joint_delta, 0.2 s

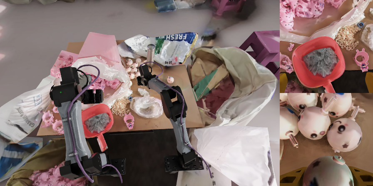R joints 21 134 101 -18 7 9, 563 -21 50, 64 12 -76, 17 -98 -1, 43. L joints 12 77 99 -84 7 11, 272 256 313, 48 -2 -88, -1 -100 2, 93. Camera -119 24 936, 54 -2 -84, -5 -100 -1

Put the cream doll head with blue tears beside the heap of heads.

R503520515504507501457
